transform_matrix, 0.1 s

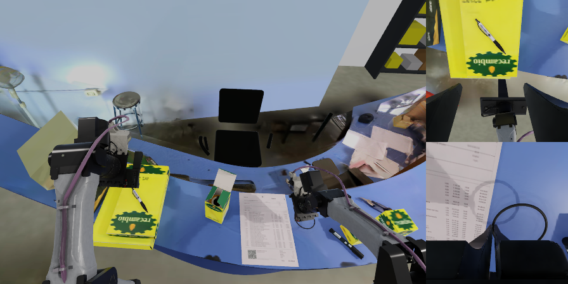R 298 -246 53, 33 10 -94, 21 -98 -3, 3. L 272 350 303, 47 0 -88, 0 -100 -1, 87. Camera -63 73 885, 66 2 -75, 4 -100 1
right matrix: 0.922 0.207 0.328 0.298 0.184 -0.978 0.098 -0.246 0.341 -0.029 -0.939 0.053; gripper: 0.003
left matrix: 0.882 -0.004 0.472 0.272 -0.007 -1.000 0.004 0.350 0.472 -0.007 -0.882 0.303; gripper: 0.087

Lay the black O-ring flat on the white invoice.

right matrix: 0.907 0.247 0.341 0.314 0.230 -0.969 0.089 -0.216 0.352 -0.002 -0.936 0.059; gripper: 0.000
left matrix: 0.881 -0.004 0.472 0.272 -0.007 -1.000 0.004 0.350 0.472 -0.007 -0.881 0.303
